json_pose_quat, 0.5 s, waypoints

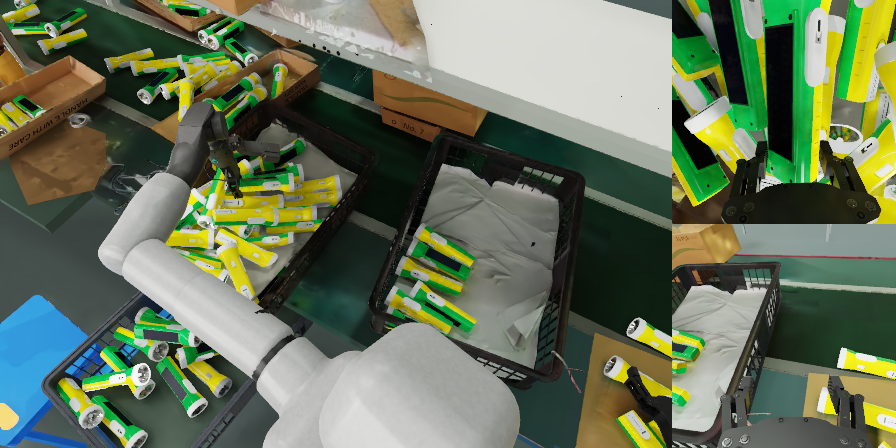R 436 -281 258, 82 47 -32, 47 -88 -8, 72. L 288 690 104, 16 6 -99, -63 -76 -15, 48. Camera -77 17 1030, 41 36 -84, 67 -74 1
{"right": {"position": [0.436, -0.281, 0.258], "rotation": [0.175, -0.794, -0.176, -0.555], "gripper": 0.072}, "left": {"position": [0.288, 0.690, 0.104], "rotation": [0.055, -0.936, 0.343, -0.066], "gripper": 0.048}}

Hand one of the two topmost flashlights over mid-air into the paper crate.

{"right": {"position": [0.466, -0.228, 0.275], "rotation": [0.195, -0.796, -0.183, -0.543]}, "left": {"position": [0.344, 0.616, 0.219], "rotation": [0.118, -0.913, 0.290, -0.261], "gripper": 0.018}}
